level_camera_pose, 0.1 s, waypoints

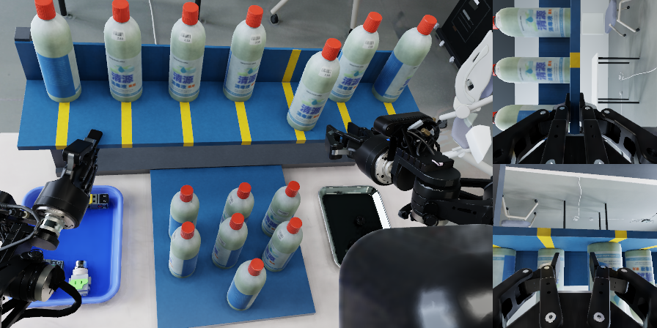R 294 629 534, -24 51 82, -96 -1 -27, 43. L -156 670 483, 20 -1 98, 1 100 0, 14. Camera 994, 14 82 56, 99 -17 0
R574657383476551582404499473043 L461668371520499598501600500014

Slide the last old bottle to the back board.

R572657381478550584403500474042 L461668371520500598499600500000
